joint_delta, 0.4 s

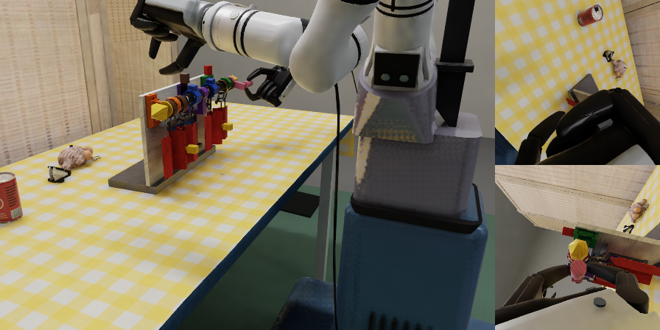R joints 83 -63 -48 -103 -81 53 178, 403 -191 187, 66 72 19, 26 1 -97, 14, tips -7 81 131, -5 120 138, -14 89 85, -32 88 81, -51 93 79. L joints 1 -53 -18 -121 101 75 44, 346 302 301, 57 -16 -81, 71 -41 58, 27, tips 13 71 133, 16 121 140, 20 86 84, 37 87 77, 55 94 72. Camera -49 878 391, 36 -86 -35, -92 -39 0

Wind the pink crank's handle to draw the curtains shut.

R478453516555513497510486t500500500i500500500m500500500l500500500 L500500500500500500500504t500500500i500500500l500500500
